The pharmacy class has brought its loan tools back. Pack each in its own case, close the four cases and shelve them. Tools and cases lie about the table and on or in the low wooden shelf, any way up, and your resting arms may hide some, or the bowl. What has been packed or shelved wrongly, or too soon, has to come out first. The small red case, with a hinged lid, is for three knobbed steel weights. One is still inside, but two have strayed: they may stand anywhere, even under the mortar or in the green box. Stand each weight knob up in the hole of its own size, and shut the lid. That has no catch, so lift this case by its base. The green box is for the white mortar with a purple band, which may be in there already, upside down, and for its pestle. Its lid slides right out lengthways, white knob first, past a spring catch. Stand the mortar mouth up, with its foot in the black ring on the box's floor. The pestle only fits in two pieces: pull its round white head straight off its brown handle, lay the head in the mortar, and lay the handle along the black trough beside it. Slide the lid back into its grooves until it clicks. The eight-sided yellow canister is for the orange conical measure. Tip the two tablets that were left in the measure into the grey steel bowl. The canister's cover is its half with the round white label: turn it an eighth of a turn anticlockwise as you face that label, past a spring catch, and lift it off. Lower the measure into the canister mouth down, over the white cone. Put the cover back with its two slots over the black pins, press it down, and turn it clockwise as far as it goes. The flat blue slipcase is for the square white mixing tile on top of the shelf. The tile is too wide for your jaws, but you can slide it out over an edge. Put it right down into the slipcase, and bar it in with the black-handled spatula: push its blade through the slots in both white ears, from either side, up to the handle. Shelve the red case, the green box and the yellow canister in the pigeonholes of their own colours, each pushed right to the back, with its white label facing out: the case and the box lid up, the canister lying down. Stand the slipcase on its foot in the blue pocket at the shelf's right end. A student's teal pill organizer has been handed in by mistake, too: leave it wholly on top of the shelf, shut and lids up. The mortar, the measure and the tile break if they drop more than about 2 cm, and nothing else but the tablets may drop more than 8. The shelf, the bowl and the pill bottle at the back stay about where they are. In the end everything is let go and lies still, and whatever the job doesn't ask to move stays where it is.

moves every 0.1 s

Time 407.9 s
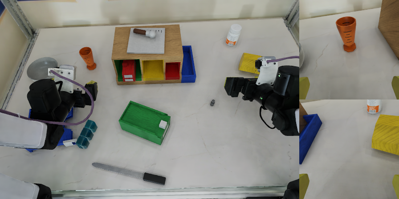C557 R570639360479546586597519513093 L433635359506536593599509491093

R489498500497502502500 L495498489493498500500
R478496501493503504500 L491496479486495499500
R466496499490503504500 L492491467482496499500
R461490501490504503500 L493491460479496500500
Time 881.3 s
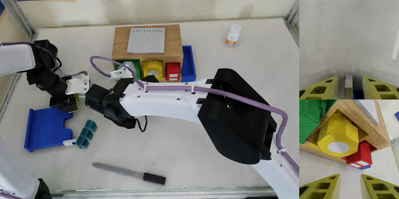C557 R496632354540538584570429499021 L430652345521598504515500401026

L499498501
L499498501
L499498501501499500474
L499498501501500500474
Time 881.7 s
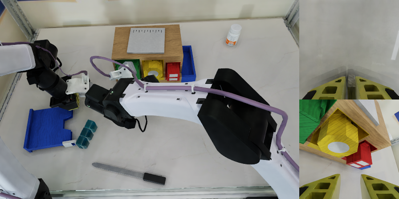C557 R496632354540538584570429499021 L430652345521598504517500401008

L499498501500500500491
L499498501501500500493
L500498501501500500493
L500498501501500500493
L494483501
L488467502502501500493
L489456500
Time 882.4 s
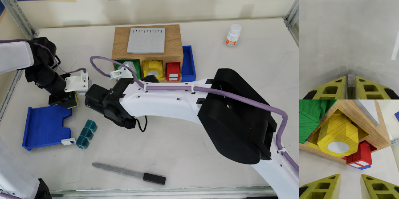C557 R496632354540538584570429499021 L429649347521598505517501402008

L489452494
L497460487499502500493
L502470485
L503481487497501500493
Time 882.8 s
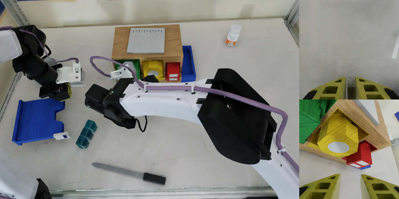C557 R496632354540538584570429499021 L427640347521598506518502402008

L502486489
L501486493
L500486495
L500486496
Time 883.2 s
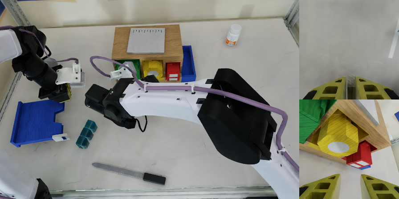C557 R496632354540538584570429499021 L427640345522598503518499402008

L500487497
L500488498
L499492498
L499497498
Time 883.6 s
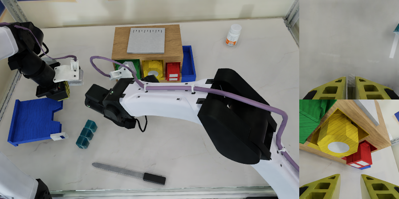C557 R496632354540538584570429499021 L427636345521598505518501402008

hold
hold
hold
hold
hold
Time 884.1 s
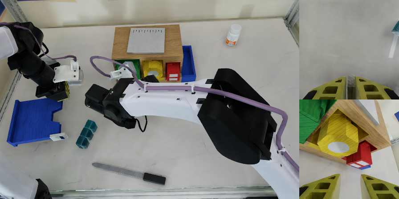C557 R496632354540538584570429499021 L427636344521598504517500401008

hold
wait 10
R499499495499501508500 L506491507502496496493
R499497489498501517500 L512481512503493492493
R503491483497501522500 L514469520506492490493
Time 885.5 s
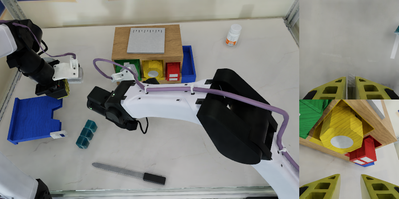C557 R498635352539542582572431501021 L428634347522597507519503402008

R506477480499501525500 L517462523508491488493
R502466481501501526500 L517464520507492488493
R500465481502501526532 L524465518506493487493
R501471481501501524532 L530464518506493485493
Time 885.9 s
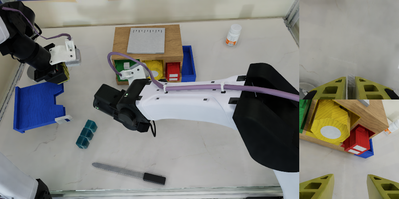C557 R502629347532549581583445501043 L430624355528594518525511404008

R503477480499501522517 L536463519507493484493
R500482485499501517500 L530472513504494486493
R499480485499501519500 L533474512504494485493
R500480483499501520500 L536472515506494484493
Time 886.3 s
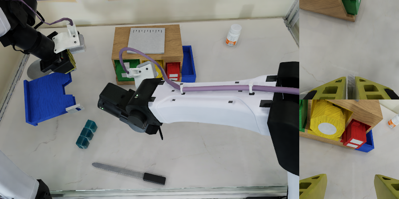C557 R504627342526554580590456501052 L438617359535591523530512405008

R503479479498500522500 L543468518507495483493
R499479485499500519500 L536470517508496485493
R498478485499500519500 L538468519509496485493
R499480484498500520500 L541469519510496484493
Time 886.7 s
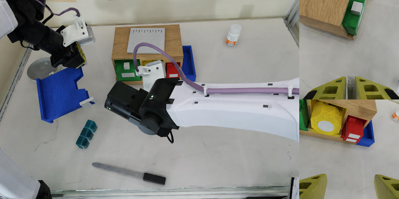C557 R506623338520558579594467501052 L445614360542587525534511406008

R503481479497500521500 L548466521511496482493
R500481484498500518500 L540468518510497484493
R498479485498500520500 L540469517510498483493
R498481483497500520500 L543470516509498483493
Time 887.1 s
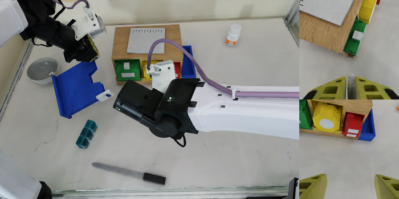C557 R509620333512563577598480501052 L457609364549582530537511408008

R502481479496500521500 L551468516510499481493
R499481484498500518500 L543472513509500483493
R499481483497499519500 L543473511508500482493
R500483482496499519500 L544475509508500481493
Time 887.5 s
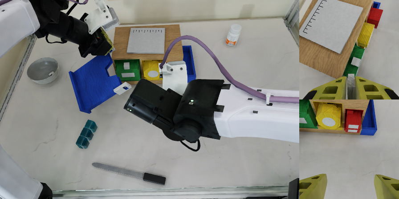C557 R511616329503566575600493501052 L468606367557575534539512409008

R502482478495499521500 L551476508508501480493
R498481484497499518500 L544477506507502483493
R498481483496499518500 L544476506507502482493
R499483482495499518500 L545476506507502480493
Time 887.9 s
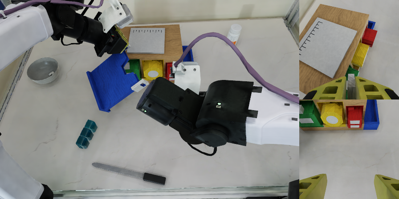C557 R513613324494569572600507501052 L479604367564568535540510409008

R502483478494498520500 L552478504507503478493
R501483482496498517500 L544478502506504481493
R501482481495498518500 L545477501506505480493
R501482479494498519500 L546479501506506478493
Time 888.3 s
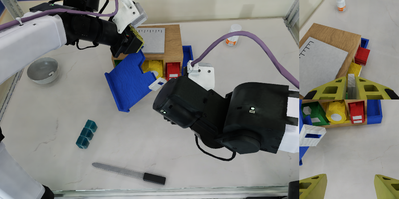C557 R515609320485570570598520502052 L491603367572559535539507408008

R502483477493497519500 L549484499506507477493
R502481477494497520500 L554489492505511475493
R502482478493496520500 L555492490504513473493
R500488482494497515500 L542493494503511477493
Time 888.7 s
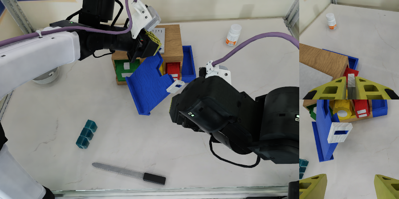C557 R518605314472570566594535502052 L504603363583546531533502406008

R495494491496497511500 L535500490502513477493
R492499498497498508500 L529502487502515478493
R492501500498498507500 L524502486502514481493
R490499503499498507500 L519502485502514483493
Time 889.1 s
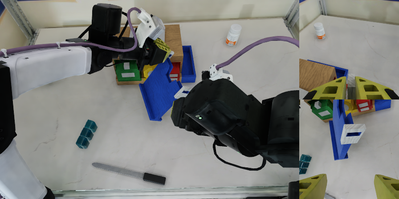C557 R518607313469571564592538502052 L510607361591534523526496403008

R490497506500499507500 L513501484502513484493
R491497507500499506500 L509502483502513485493
R491497505500499505500 L507502487502511488493
R491496503500498505500 L505501489501510490493
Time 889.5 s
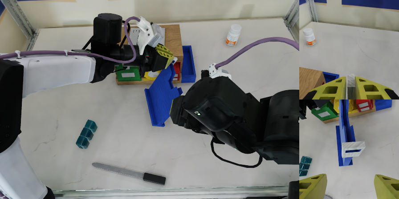C557 R517608314469571564592539501052 L511609357595526516518494402008

R492495501501498505500 L504500490502509491492
R493494501501498505500 L503503489501508492493
R493494501501498505500 L502505491500507493493
R493492501501498505500 L501507492499507494493
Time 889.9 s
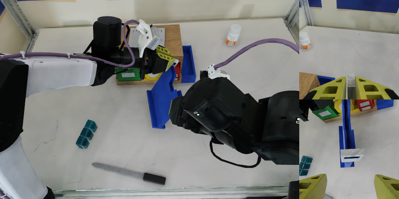C557 R516608314468570563591540502052 L512610355597522512513494401008

R494493501501499504500 L500507492500507494493
R497494501500499503500 L499508491500507494493
R498495501 L498507493499505494493
R499496501 L498505495499504495493
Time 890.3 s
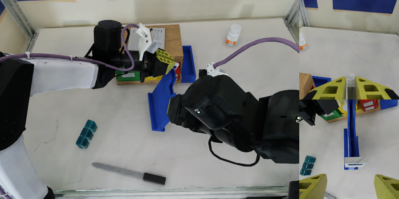C557 R515608314466570563591542502052 L512611354597520509510493401008

R499496500 L498502497500504495493
R500496500 L498502498500504496492
R500496500 L498503498500503496493
R500496500 L499503498500503496493
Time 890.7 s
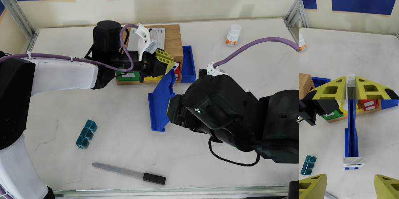C557 R515608314465570563590543503052 L512611353598519508509493401008

R500497500 L499503498500502497493
R500497500 L500499498501502497493
R500498500 L500496499502501498493
R500498500 L500495500
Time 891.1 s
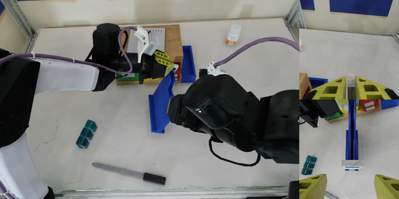C557 R515607314465570563590543503052 L512612353598516506507492401008

R500498500
R500498500
R500498500
hold
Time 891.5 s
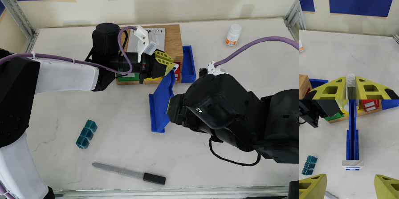C557 R515607314465569563590543503052 L512612353599516505507492401008

hold
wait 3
R498506506500500498500
R495511511501499497500
R493516515500499497500
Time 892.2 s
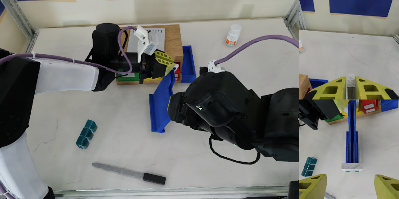C557 R515607316466569564590543502052 L512612353599516505507492401008

R490519515500499497500
R490519512499499497500
R491518509
R493518508
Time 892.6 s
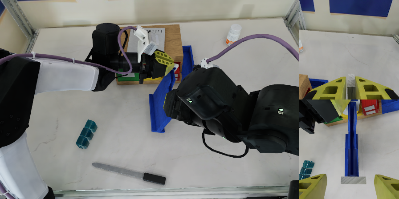C557 R513610320467569564591541502052 L512612353599516505507492401008

R494517507
R495517505
R496519505
R496522505498499497500
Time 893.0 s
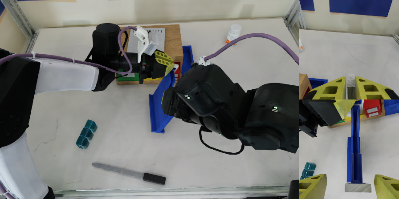C557 R512610321466568564590543503052 L512612353599516505507492401008

R497524505498499497500
R498523503498499497500
R499521501498499497500
R499518500498499497500
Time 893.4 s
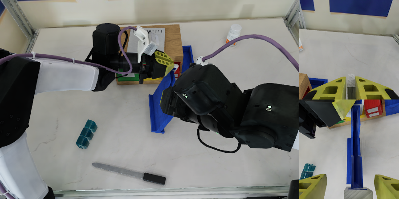C557 R512611322466568564590543502052 L512612353598516505507492401008

R500518500498499497500
R500519500498499497500
R500519500498499497500
R500516500498499497500
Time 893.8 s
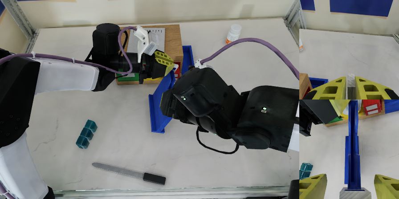C557 R512613322466569564591542502052 L512612353598517506507492401008

R500509500
R499502500
hold
hold
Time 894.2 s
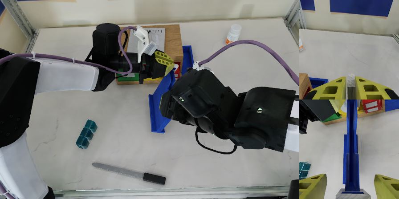C557 R511615322467570563591541503052 L512612353598517506507492401008

hold
hold
R501500500500500499460
R501500500500500500460
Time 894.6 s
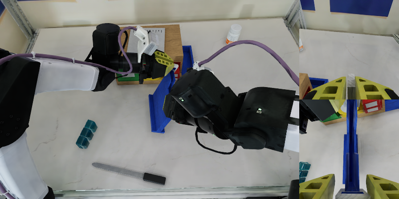C557 R512615322467570563591541503031 L512612353598517506507492401008

R501500500500500500467
R500500500500500500473
R500500500500500500473
R500500500500500500473
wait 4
L500499500501500500520
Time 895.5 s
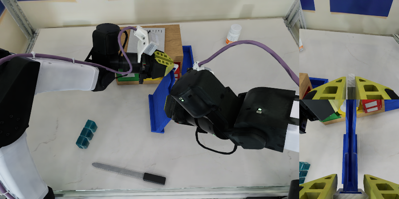C557 R512616322467571563591540503028 L512612353598517506507492401010

L500499500501500500520
L501500500501500500516
R500498501
R500497501
R500497501
R500497501 L488498501
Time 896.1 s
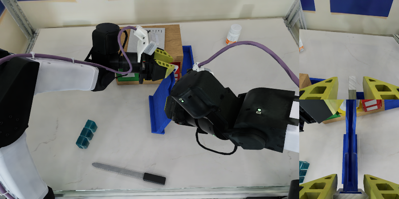C557 R512616322467571562592540503028 L512612353598516506507492401027

R500497501 L475496503502499501500
R500497501 L468495501
R500497501 L468495497
R513491503500508498490 L479499490498504500500
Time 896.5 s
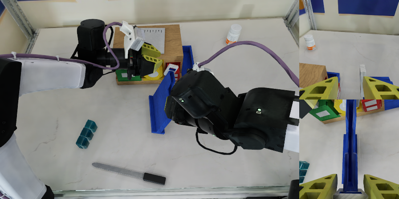C557 R512616322467571562592540503028 L503609356598517512513497401027

R527484505500515496490 L488504486496506500500
R526484506501515496490 L494506487496506500500
R533490506500517493490 L496505488496506499500
R540499503498517489490 L496503489496506499500
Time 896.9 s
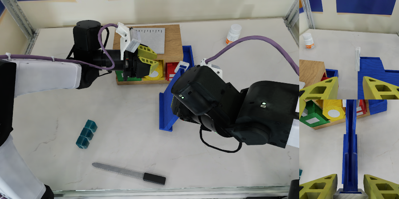C557 R517614323476573564593536494028 L500610355598517511511496401027

R549500504498520486490 L496502490496505499500
R553498504499521484490 L497502491496505499500
R555495505500522483490 L498502492496504499500
R557494505501523482490 L498502492497504499500
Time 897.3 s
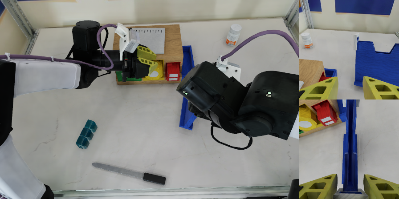C557 R531615324499577564594522475028 L500610354598517509510495401027

R558494505501522481490 L498502492497504499500
R556493503502520481490 L498501492497504499500
R547493502502517484490 L499501494497503499500
R541494501502514485490 L499500496498502499500
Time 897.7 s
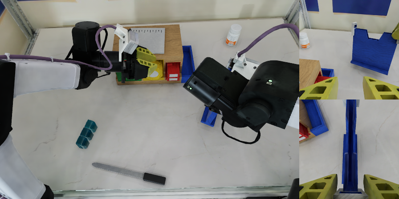C557 R543614326518576563591511461028 L500610353598516507508494401027

R535495501502512487490 L500501497
R532495501502510487490 L500500499
R525495500502508490490
R520499499502506491490
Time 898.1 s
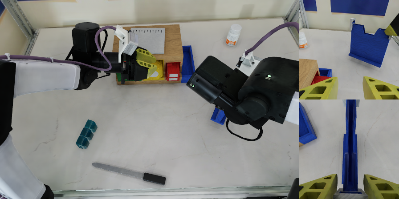C557 R549614327528574561588505453028 L499610352599516505507493400027

R516502499502504492490
R515505498501504492490
R514506498501503493490
R514508498501503493490
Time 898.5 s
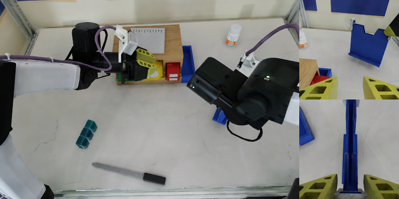C557 R550615327530573561588504452028 L499610352599516505507492401027

R513509498501503493490
R512509499501503494490
R510506499502503494490
R510504500502503494490
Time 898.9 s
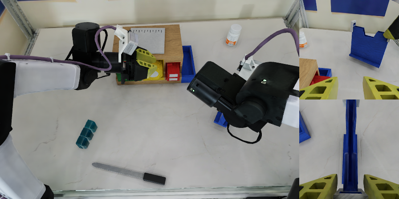C557 R551617326531574560588503452028 L499610352599516505507492401027

R510502500502503495490
R510502500502503495490
R510501499502503495490
R510502499502503494490
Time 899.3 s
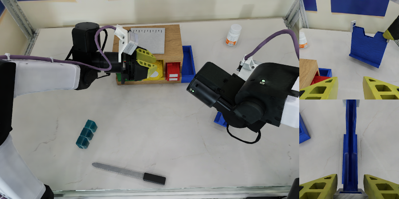C557 R551617327532573561587502451028 L499610352599516505507492401027

R509501499501502495490
R507501499501501496490
R504500498
R503499498
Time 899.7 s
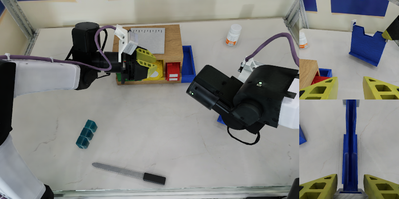C557 R553618327535571562587501450028 L499610352599516505507492401027

R501499499
R501499498
R501500498
R501500498
R501500498
R501500498
hold
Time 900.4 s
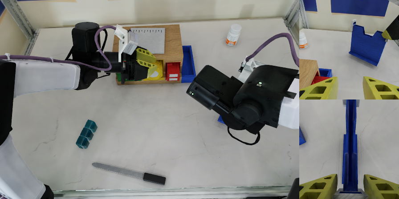C557 R553618327536570562587500450028 L499610352599516505507492401027

hold
hold
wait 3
R499504500 L497497511497493503500
R498510500499499500490 L495493521493487505500
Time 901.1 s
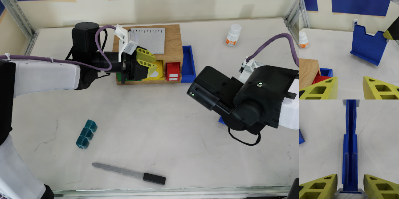C557 R554619326536571561587499450028 L499610353598517508509492401027

R498513500 L492494525489482507500
R495513501499499501490 L489496525486480509500
R493511503 L487504520484480510473
R492510505 L486511517483481511473
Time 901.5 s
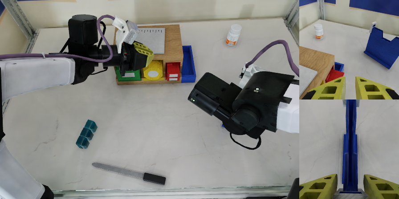C557 R555622325538571559586495450028 L497608359594525522527485405005

R492508505 L486513517483480511490
R491506505 L486511518483480511500
R491504505 L486506520484479511500
R491504504 L487502521486478511500
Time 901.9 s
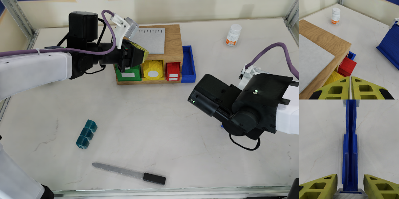C557 R555623325538571560586496450028 L493611365585539535546476415000

R492504504 L487502520487477511500
R492504504 L487503519487477511500
R493504504 L489503518487478511500
R495504502 L490502517488478511500
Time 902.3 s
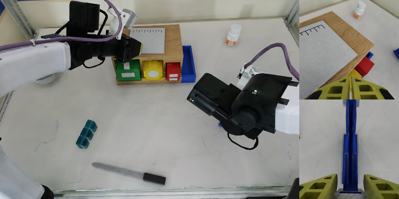C557 R554623326536571561587498450028 L488610371571551549566474430000

R496503501 L489504518488477512500
R498502500 L487509518488477512500
L487513518488477513500
L487519519488476513500
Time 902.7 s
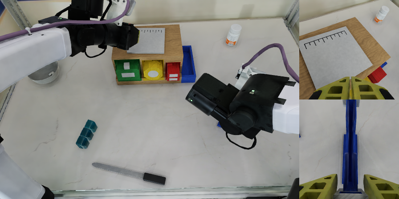C557 R553623326536571560587498451028 L485606377557558559580478444000

L488524517488478513500
L490525514489481512500
R500500500500500499524 L491522511490485511500
R500500500500500499524 L494519509492488509500
